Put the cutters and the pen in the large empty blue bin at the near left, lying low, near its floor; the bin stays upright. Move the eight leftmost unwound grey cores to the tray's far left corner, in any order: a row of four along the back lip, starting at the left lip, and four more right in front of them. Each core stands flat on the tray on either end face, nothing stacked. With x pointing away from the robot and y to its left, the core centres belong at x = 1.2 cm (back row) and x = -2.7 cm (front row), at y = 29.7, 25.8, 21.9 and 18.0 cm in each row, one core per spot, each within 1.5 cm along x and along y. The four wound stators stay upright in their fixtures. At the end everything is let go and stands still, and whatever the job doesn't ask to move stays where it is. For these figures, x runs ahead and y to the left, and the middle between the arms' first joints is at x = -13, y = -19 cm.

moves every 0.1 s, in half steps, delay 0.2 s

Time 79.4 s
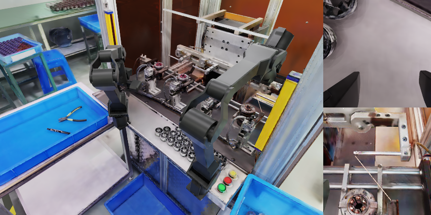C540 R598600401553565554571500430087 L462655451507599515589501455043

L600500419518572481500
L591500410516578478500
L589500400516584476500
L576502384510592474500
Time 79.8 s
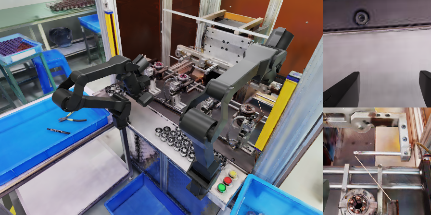C540 R598600401553565554571500430087 L481655437526595520561500421043

L568500370506602473500
L545500378501594482500
L531500392500582489500
L515502426500554496500
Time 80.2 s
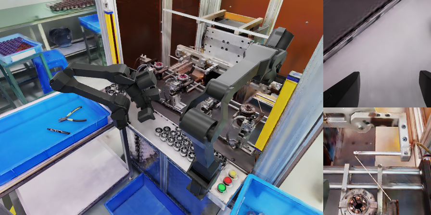C540 R598600401553565554571500430087 L497654411552585496493500400043

L508502453499534498500
L503500481500514500500
L502500495
hold
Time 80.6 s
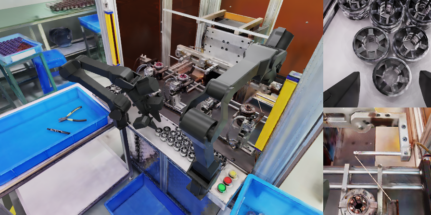C540 R598600401553565554571500430087 L499654400551584482465500406043

hold
hold
L498510501
L496520502
L496530502
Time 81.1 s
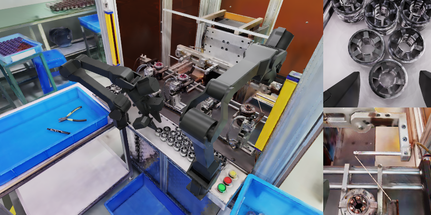C540 R598600401553565554571500430087 L499655400551584482465501406043

L499532503
L500528500
L500520500
L499512498
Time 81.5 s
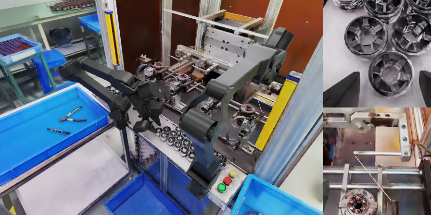C540 R598600401553565554571500430087 L499660401550585482465501406043

L498506501
L501502502500500500460
L501502502500502500460
L499500503500500500469
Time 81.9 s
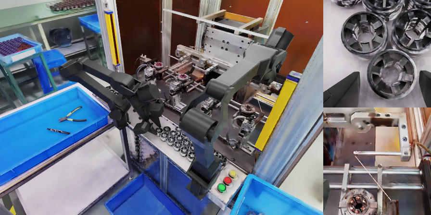C540 R598600401553565554571500430087 L499662401550585482465501406032

L498500501500500500470
L499502498500500500470
L499502498498500501470
hold
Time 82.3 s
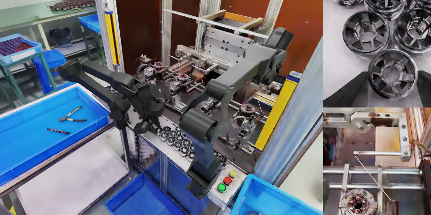C540 R598600401553565554571500430087 L499662401550585482465501406031

hold
hold
hold
L498486501
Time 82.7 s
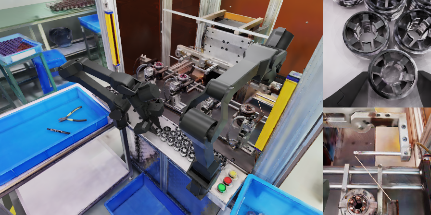C540 R598600401553565554571500430087 L499662401550584482465501406031

L496470502
L498454501
L502448499
L503458523499486498490
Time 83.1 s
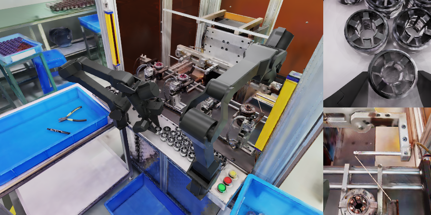C540 R598600401553565554571500430087 L498659401549586482465500406031

L500474546500470500490
L492488591500440500490
L486492622499418498490
L469494643501400497490
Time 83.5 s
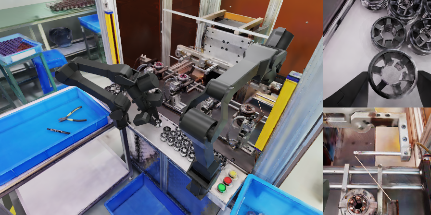C540 R598600401553565554571500430087 L498653410551586492485500401031

L453496643501394497490
L430498635500392500490
L415496629500390500490
L397494615502394499490
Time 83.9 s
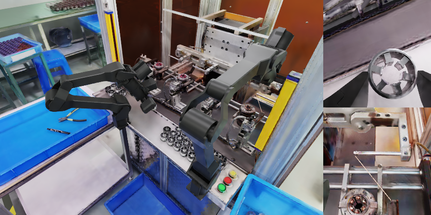C540 R598600401553565554571500430087 L488652438544584530555501417031

L387496606502396499490
L390500588502406499490
L401504572502420499490
L431518548502446499490
